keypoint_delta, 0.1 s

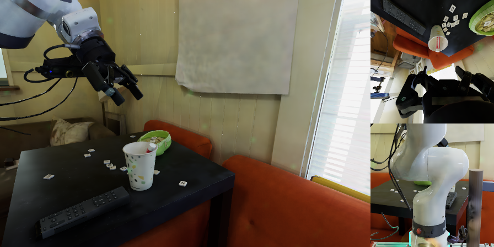R -128 70 459, 63 76 -15, 24 -1 97, 88. Camera 301, 1 26 97, 100 -4 0

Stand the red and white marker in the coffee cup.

R501498503497500499497502499
